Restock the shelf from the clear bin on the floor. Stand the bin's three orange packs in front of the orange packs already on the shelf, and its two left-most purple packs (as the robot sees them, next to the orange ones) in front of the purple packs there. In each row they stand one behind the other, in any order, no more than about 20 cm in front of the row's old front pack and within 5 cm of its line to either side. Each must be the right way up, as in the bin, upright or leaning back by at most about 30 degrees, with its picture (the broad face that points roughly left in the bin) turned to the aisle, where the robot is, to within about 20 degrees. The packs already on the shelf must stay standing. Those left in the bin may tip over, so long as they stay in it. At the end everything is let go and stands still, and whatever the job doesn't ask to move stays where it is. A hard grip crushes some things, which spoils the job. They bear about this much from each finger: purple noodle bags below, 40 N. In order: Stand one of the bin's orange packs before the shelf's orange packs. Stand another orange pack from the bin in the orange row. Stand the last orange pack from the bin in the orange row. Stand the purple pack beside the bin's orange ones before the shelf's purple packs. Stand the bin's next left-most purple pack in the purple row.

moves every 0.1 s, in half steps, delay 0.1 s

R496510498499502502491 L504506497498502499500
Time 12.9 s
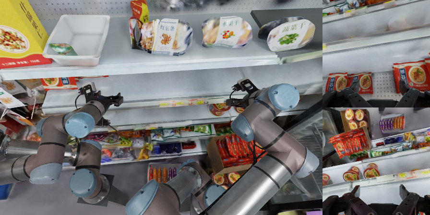C559 R590668352506588548401501510087 L440670368506555583401496510087

R490520497497506501491 L507510495495504497500
R477548492494514503491 L521526486487508495500
R464572487488522505490 L532540479479512493500
R442612480483534507500 L554556468468522487500
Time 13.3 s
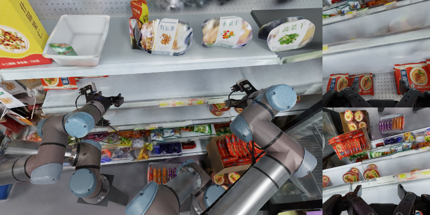C559 R589671352507589546401501514078 L442672367509557581401498512087

R427644474476542510500 L572568459461530484500
R410676469473552513500 L595560451461546475500
R401698465470558513500 L613548447467558469500
R393712463470562513500 L620516447482570461500
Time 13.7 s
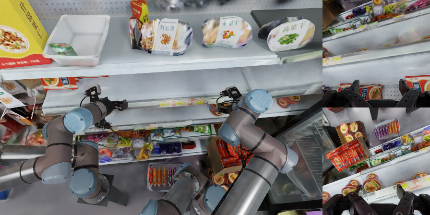C559 R580689349510593535405498531078 L451680362524569569404509525087

R387720461469566515500 L624488447496578457500
R384724462472570514500 L617460447512584452500
R381724463474572515500 L609442445525586450500
R379724464478578515500 L592420443541588449500
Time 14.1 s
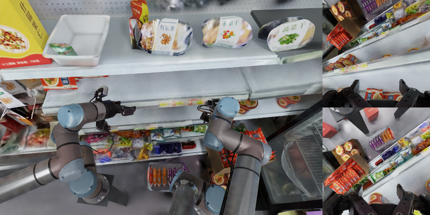C559 R566715345511597520418497557078 L466679355557563554420526554087

R378724466483580516500 L574404440554586450500
R374722468487584516493 L547398434568580455500
R374722468490586515493 L524398431576572459500
R371722469492588514490 L506410435573558467500
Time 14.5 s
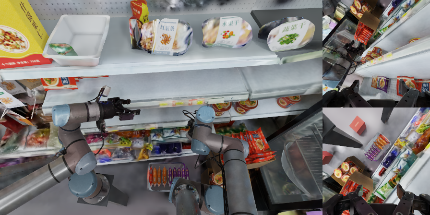C559 R551742342509599510441497581078 L475667348584537540450525583087

R371722469492590514490 L495424438567548473500
R371722469492592514492 L493444451553534478500
R372722467492592514494 L493460462540524485500
R377722463495592513493 L494476477525516491500
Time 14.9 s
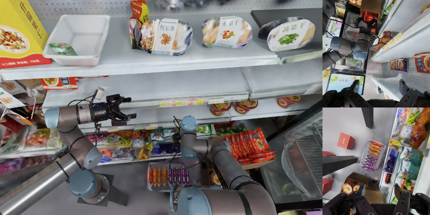C559 R536769339506600504476497597067 L474658341594518530468506595087

R381724459495592513494 L496486486516510495500
R392728451497590510494 L498494492508504498500
R401730444498590508495 L499498497
R412734436497590505495
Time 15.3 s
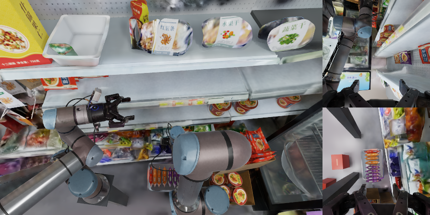C559 R522796335502600501514499599061 L474657340595514528472500596087

R422736430498590504495
R429738425499590502495
R435738422499588502495
R438740421499588502495
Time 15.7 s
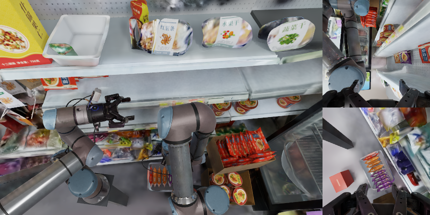C559 R513824327501600500549500587057 L474657340595514528472500596087

R443740421500588500500
R453744427500588500495
R461746433500590500500
R484750450500588500500
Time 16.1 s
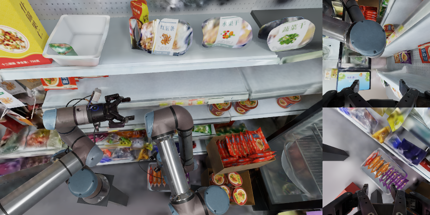C559 R506853319500600500577500563053 L474657340595514528472500596087

R504752463500588500500
R529750484500584500500
R547748501500582500500
R562738515500570500500
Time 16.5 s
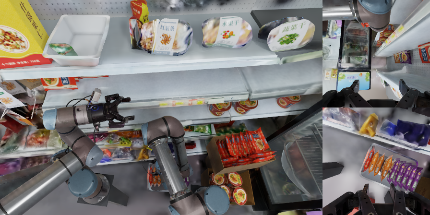C559 R506883316500600500595500532050 L474657340595514528472500596087

R570728526500562500500
R568698530500542500500
R563672532500528500500
R550630525500516500500
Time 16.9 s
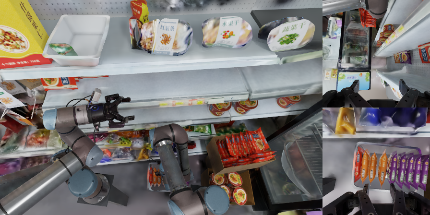C559 R514909319500600500600500509050 L474657340595514528472500596087

R539598521500508500500
R525562513
R514538508
R508520502
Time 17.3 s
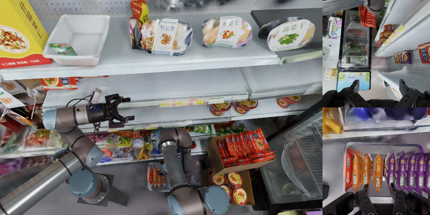C559 R518920322500600500600500505050 L474657340595514528472500596087

R504510500
R503506499
hold
hold
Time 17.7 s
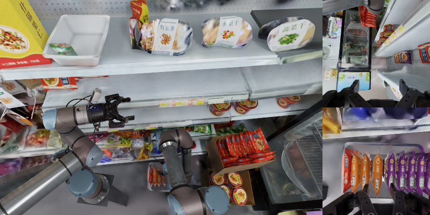C559 R519921322500600500600500505050 L474657340595514528472500596087

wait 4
R498504504
R499512506
R497532514500502500500
R495550522500504500500
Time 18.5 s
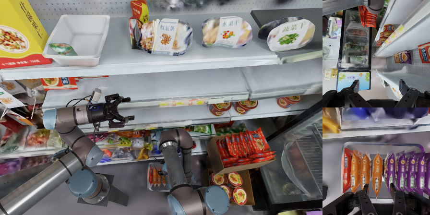C559 R519922322500600500600500505050 L474657340595514528472500596087

R492574532500506500500
R491594538500508500500
R492598532500508500500
R494598524
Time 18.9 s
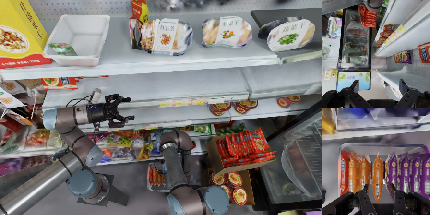C559 R518931326500600500600500503050 L474657340595514528472500596087

R497590514
R498582508
R498574504
R499570502
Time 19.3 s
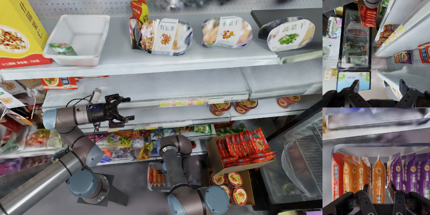C559 R518942328500600500600500501050 L474657340595514528472500596087

R498560499
R498550499
R498532499500500500460
R498518499500500500460
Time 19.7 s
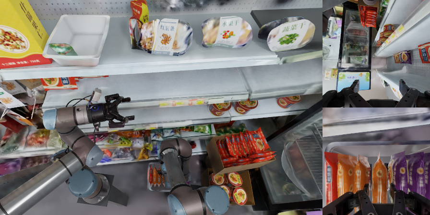C559 R518949328500600500600500501050 L474657340595514528472500596087

R500508500500500500460
R500500500
R500490500500500500460
R500480500500500500461
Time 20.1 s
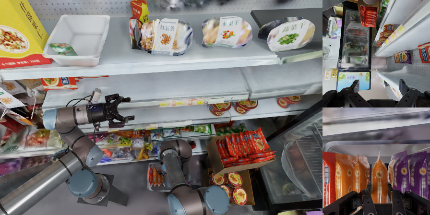C559 R518950328500600500600500501038 L474657340595514528472500596087

R500452500500500500462
R498428504502500501462
R499388497
R500358487
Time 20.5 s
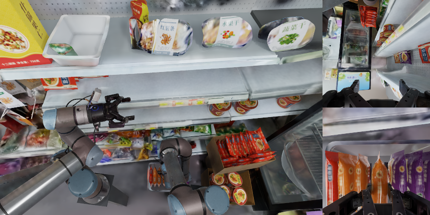C559 R518944327500600499600500501038 L474657340595514528472500596087

R502336476
R502322467
R502334467
R502348467
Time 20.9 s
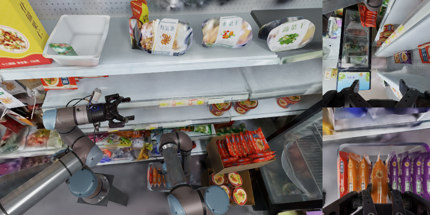C559 R518925324500600500600500501038 L474657340595514528472500596087

R500382475
R501410482
R499442490
R498464495
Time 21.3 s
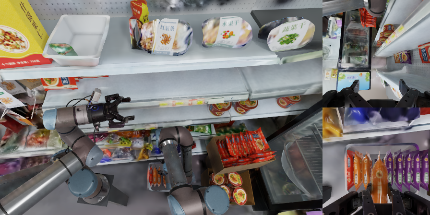C559 R519912320500600500600500501038 L474657340595514528472500596087

R498480499
R499488502
R498494504
R498496504
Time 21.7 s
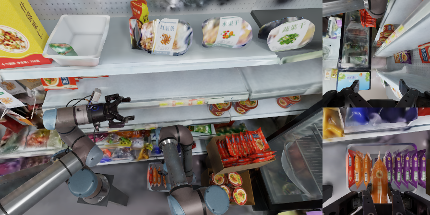C559 R519910320500600500600500501038 L474657340595514528472500596087

R498496504
R498498504
hold
hold
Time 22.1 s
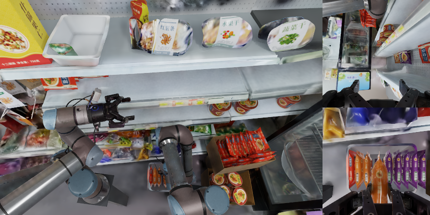C559 R519909320500600500600500501038 L474657340595514528472500596087

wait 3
R498490499
R498480499
R488448496498496499490
R481420492498494499490
R458380482501482498490
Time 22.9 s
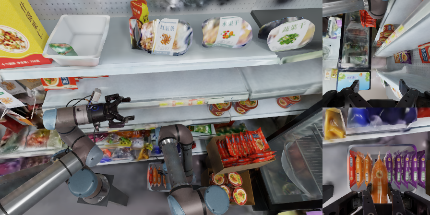C559 R518905320500600500600500501038 L474657340595514528472500596087

R437350470501472498490
R425316466501460498490
R420292468502450501490
R439272487502442501490
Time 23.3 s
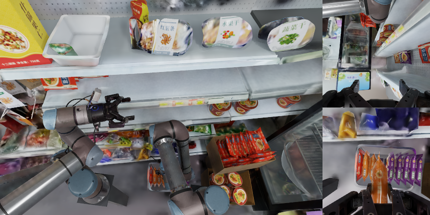C559 R510887317500600500599500514038 L474657340595514528472500596087

R460260506504438502490
R489256533504436502490
R513256552505436503490
R531260569505436503490
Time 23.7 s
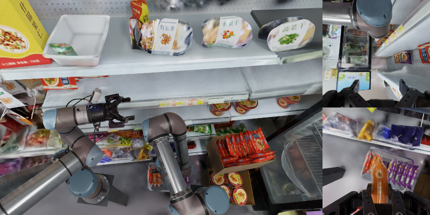C559 R505858319499600502592500539038 L474657340595514528472500596087

R546262579507436504490
R552264585506436506490
R558266586506436506490
R562266583507438508490
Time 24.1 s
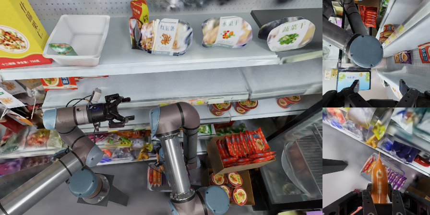C559 R510829330496600504579501562038 L474657340595514528472500596087

R564266580508438511490
R566262567510440519490
R569260558512440525490
R571260541513444534490
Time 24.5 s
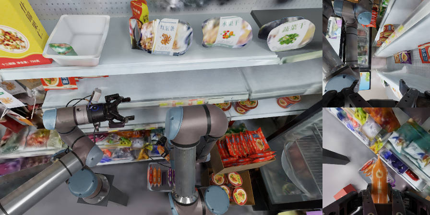C559 R518801340489599505560502580038 L474657340595514528472500596087

R573260528516446543490
R573264517516448547490
R572270509516452550490
R570274506517454552490
